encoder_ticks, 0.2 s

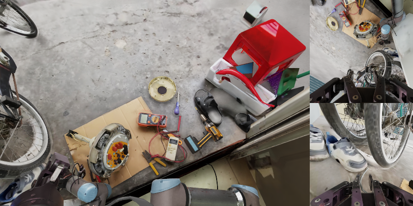R joints -19 -157 -58 4 75 175, 515 560 63, 52 70 -49, 85 -47 22, 26. L joints -82 -72 -61 -96 100 -35, 393 270 719, 62 26 -74, -64 72 -27, 57. Camera 302 50 1138, 41 -11 -91, -26 -97 0
1830,265,1390,2098,2900,4034,26,1115,1228,1352,953,3186,1646,57

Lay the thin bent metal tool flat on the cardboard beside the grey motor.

1832,271,1384,2103,2886,4032,0,1115,1228,1352,953,3186,1646,57
